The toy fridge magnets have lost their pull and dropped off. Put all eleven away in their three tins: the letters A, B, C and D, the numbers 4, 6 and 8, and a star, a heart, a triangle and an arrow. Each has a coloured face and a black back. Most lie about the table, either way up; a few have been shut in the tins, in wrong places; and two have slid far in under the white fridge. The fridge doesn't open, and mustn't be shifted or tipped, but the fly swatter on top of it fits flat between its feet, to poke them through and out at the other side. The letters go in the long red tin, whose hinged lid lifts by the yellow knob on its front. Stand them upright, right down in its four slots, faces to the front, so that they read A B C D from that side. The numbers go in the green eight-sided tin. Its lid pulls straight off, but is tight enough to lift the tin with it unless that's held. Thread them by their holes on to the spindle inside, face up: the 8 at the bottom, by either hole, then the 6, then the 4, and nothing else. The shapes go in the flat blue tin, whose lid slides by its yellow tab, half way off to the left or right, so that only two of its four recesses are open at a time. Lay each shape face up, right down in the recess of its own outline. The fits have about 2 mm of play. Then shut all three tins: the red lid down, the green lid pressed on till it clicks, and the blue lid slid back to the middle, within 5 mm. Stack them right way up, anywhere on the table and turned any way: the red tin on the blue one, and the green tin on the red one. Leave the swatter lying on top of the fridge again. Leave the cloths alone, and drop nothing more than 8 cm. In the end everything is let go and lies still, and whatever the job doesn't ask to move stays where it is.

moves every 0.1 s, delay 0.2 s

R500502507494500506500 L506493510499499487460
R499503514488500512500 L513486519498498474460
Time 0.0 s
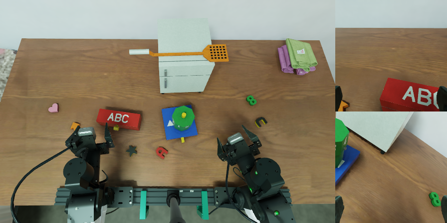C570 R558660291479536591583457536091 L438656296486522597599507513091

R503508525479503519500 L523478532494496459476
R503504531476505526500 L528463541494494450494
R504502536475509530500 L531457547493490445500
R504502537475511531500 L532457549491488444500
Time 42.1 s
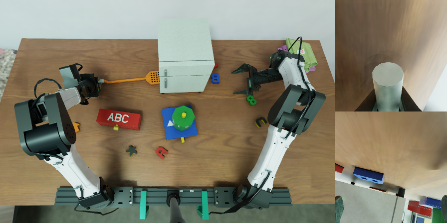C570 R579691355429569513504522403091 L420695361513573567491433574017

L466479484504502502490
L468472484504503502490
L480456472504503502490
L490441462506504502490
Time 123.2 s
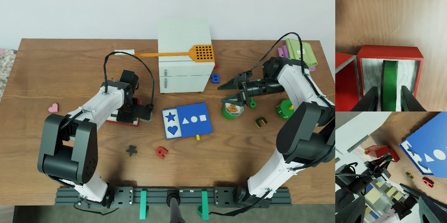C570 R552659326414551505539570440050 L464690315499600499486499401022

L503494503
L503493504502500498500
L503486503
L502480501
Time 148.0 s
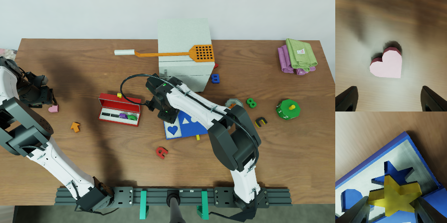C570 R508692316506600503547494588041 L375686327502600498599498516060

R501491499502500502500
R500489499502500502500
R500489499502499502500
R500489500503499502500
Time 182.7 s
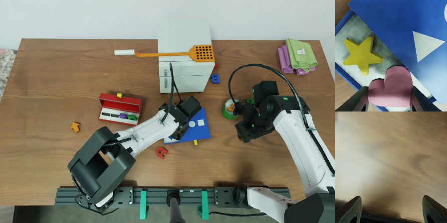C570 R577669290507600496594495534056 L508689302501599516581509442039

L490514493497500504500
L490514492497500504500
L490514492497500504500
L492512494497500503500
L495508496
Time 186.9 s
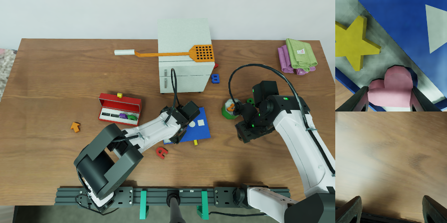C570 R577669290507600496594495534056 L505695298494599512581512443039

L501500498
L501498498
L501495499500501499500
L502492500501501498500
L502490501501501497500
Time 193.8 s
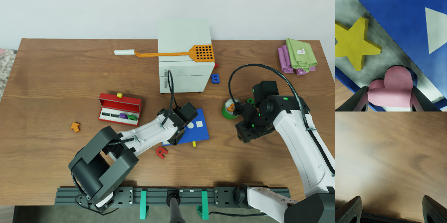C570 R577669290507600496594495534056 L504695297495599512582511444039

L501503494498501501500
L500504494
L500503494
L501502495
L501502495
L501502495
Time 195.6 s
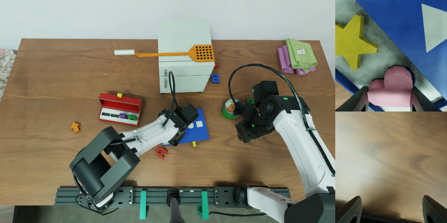C570 R577669290507600496594495534056 L504695296494599512581512443039

L502490502502500498500
L502488503502500497500
L503484505503500497500
L503480506503500496500
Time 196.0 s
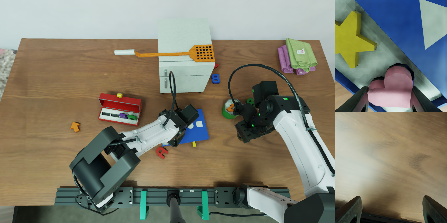C570 R577669290507600496594495534056 L503695295494599511581511443039

L503473508503500496500
L505466512504500495500
L507463515506500493500
L510463518507501492500
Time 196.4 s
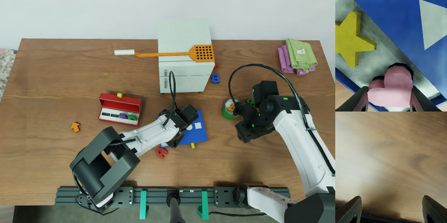C570 R577669290507600496594495534056 L502693293491599506581511442039

L510473518508501492500
L509482518508501493500
L506489516507500494500
L505494515506500495500
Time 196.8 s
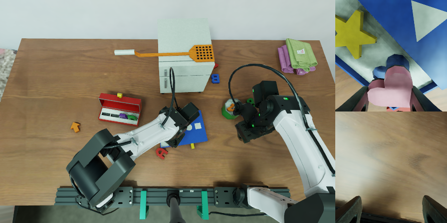C570 R577669290507600496594495534056 L503690293493600507581510442039

L502494512505500496500
L500493510505500497500
L498494509504500498500
L499493509504500498500
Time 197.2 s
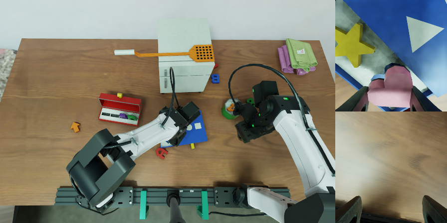C570 R577669290507600496594495534056 L504690295495599509581509442039

L499492509504500497500
L499492509504500497500
L499493508503500498500
L500492506503500498500
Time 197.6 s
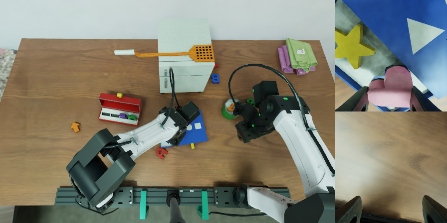C570 R577669290507600496594495534056 L504691295496599509581509442039

L501492505503500498500
L501493504
L500497502
hold
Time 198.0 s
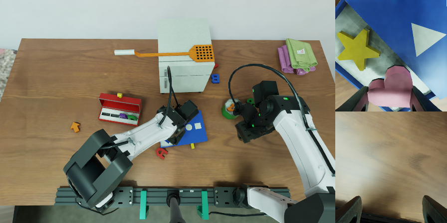C570 R577669290507600496594495534056 L504689296498599511581508442039

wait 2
L497501500
L494503499502500501500
L492503497
L492503497502499501500
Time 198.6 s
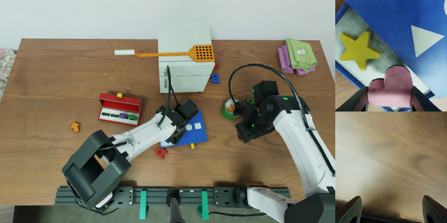C570 R577669290507600496594495534056 L504689297498599512581509443039

L495504498
L497507499
L499508500
L499508500
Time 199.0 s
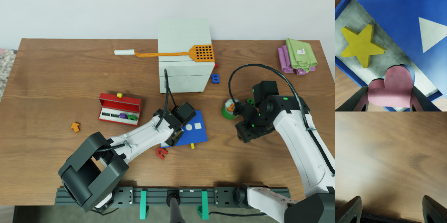C570 R577669290507600496594495534056 L502691296498599514581510443039

L499507500
L498507498
L497507498
L497507498
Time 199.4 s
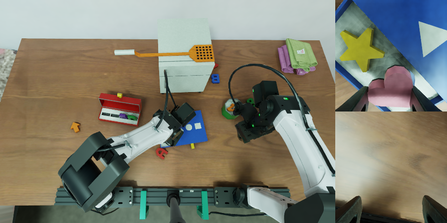C570 R577669290507600496594495534056 L503691296499599515582510443039

L497507498
L498506498
L498506498
L498506498
L499504499
L499502499
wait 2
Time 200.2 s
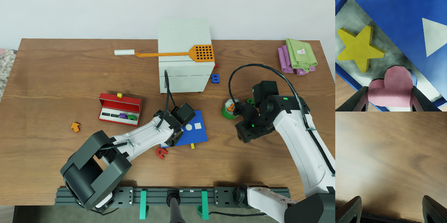C570 R577669290507600496594495534056 L502693296498599514581510443039

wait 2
L500500499
L500501499
L500502499
L500503499499501500500
L500504499
L501504499
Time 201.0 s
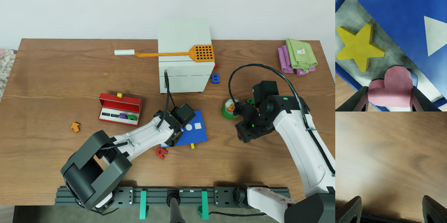C570 R577669290507600496594495534056 L502693296497599514582510443039

L501504499
L501502500
hold
L501501498499501500500
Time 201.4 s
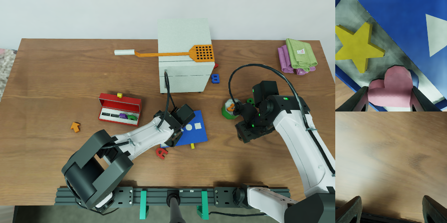C570 R577669290507600496594495534056 L502694296497599514582510443039

L501501497
L501502494498501501500
L501502492497501502500
L501502492497500502500
L503500493
L504499495
L504499496
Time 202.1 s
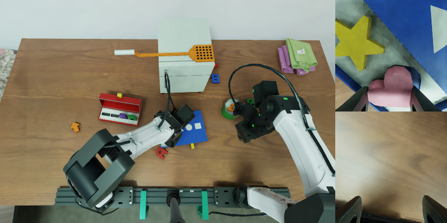C570 R577669290507600496594495534056 L501695295495599512582511444039

L504500496
L504501496
L503502495
L502503495498501501500
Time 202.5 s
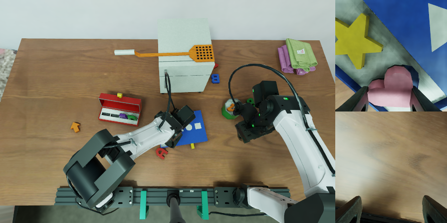C570 R577669290507600496594495534056 L501695294495599512582511444039

L502503495
L502503495
L502503496
L502503496
L503503496
L503502496
L503502497
L502502497
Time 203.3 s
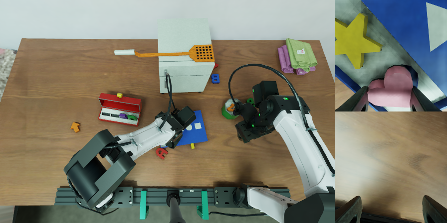C570 R577669290507600496594495534056 L501695294494599513582512443039

L502502497
L502500497
L502498497
L502495498499500498500
L502492499
L502490500
L503488500500500497500
L503483501500500497500
L504478501500500496500
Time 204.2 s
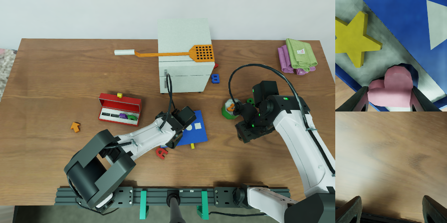C570 R577669290507600496594495534056 L501695294493599512581512443039

L506473502500500495500
L509468505502500494500
L512474508503500492500
L513481511504500492500
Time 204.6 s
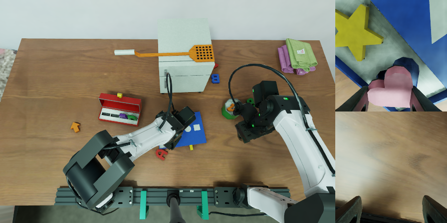C570 R577669290507600496594495534056 L499692291490599507581512443039

L511488509504500493500
L510491508503501494500
L509491508503500494500
L507491506502500495500
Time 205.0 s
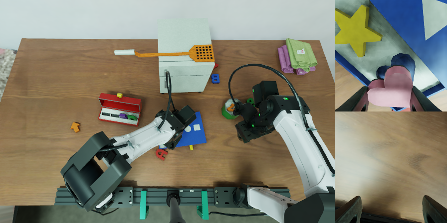C570 R577669290507600496594495534056 L500691292492599509581511443039

L507491505502501495500
L506491505502501495500
L506491505502501496500
L505491504502500496500
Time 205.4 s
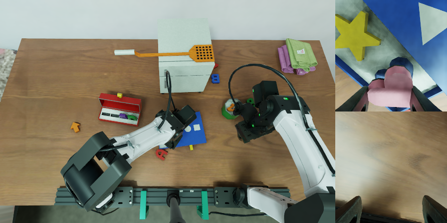C570 R577669290507600496594495534056 L501691292494599509581511443039

L505491504502501496500
L505492504502501497500
L503493504
L502496503
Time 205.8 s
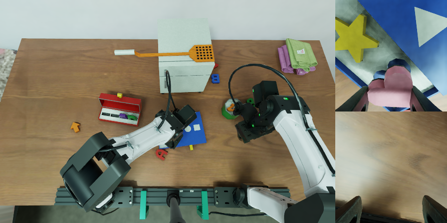C570 R577669290507600496594495534056 L502690293496599510581509443039

L502497503
L502497503
L502497503
L501498502
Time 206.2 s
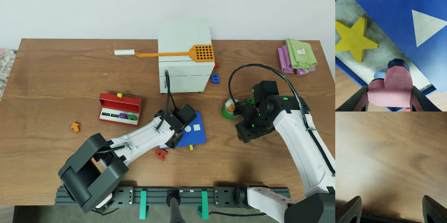C570 R577669289507600496594495534056 L502690293496599510581509442039

hold
hold
hold
hold
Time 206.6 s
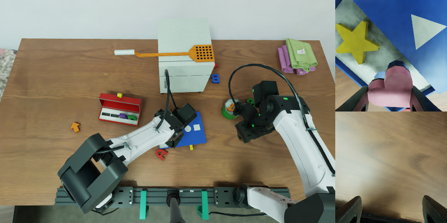C570 R577669289507600496594495534056 L502689293497599511581509442039

L497503499501499499500
L494507499502499498500
L493512497
L490519492
L490518491498500504500
L491515491497500504500
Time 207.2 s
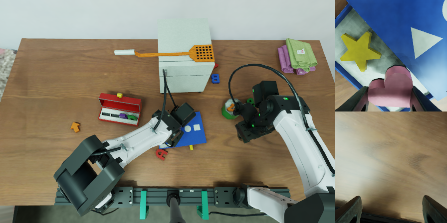C570 R577669289507600496594495534056 L503690295502599515582507443039

L490514490497500504500
L490514491497500504500
L490514491497500504500
L491513491497500504500
L492511493497500504500
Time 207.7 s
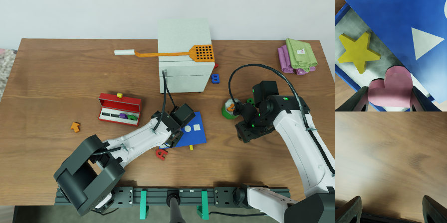C570 R577669289507600496594495534056 L503690295501599515582507443039

L495508495498500503500
L496507497
L497505498
L499502499
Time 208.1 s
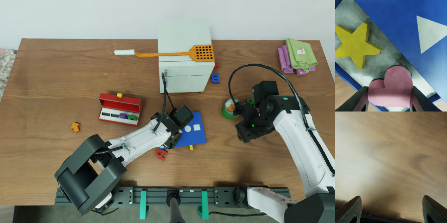C570 R577669289507600496594495534056 L501692293499599513582508443039

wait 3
L499500500
L498500499
L498501499
L499502499
L500503500499500501500
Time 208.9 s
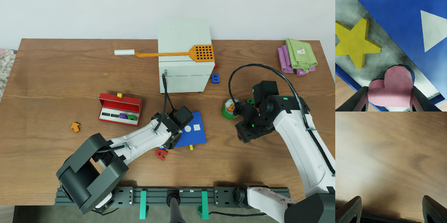C570 R577669289507600496594495534056 L501693293498599513582509443039

L500504500
L500503500
L501501501
L502500501
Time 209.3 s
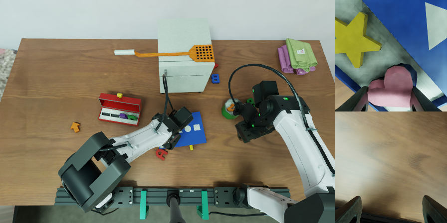C570 R577669289507600496594495534056 L500695293497599511582509443039

hold
L501500500
L501500499500500500500
L501501496499500501500
L501501494
L501501492498500502500
L501501491
L502501493
L502501494
L501502494
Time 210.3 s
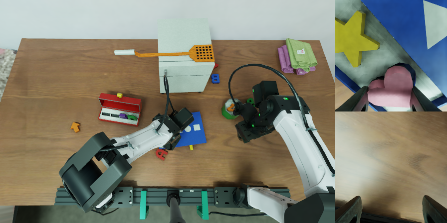C570 R577669289507600496594495534056 L500695292496599512582510443039

L502503493
L501504493497500501500
L501505493497500501500
L501505493497500501500
L501505493497500501500
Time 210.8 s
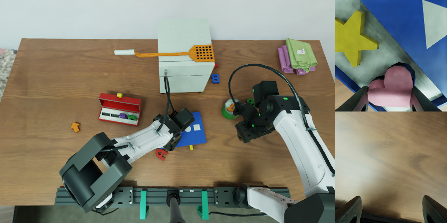C570 R577669289507600496594495534056 L500695292495599512582511443039

L501505493496500501500
L501505493496500500500
L501505493496500500500
L501505493496500500500
L500505494497500501500
L500505494497500501500
L501504493497500500500
L503503492496500500500
L504501491496500499500
L505500490496500498500
L506499490496500498500
L506498489496500498500
L506498490496500498500
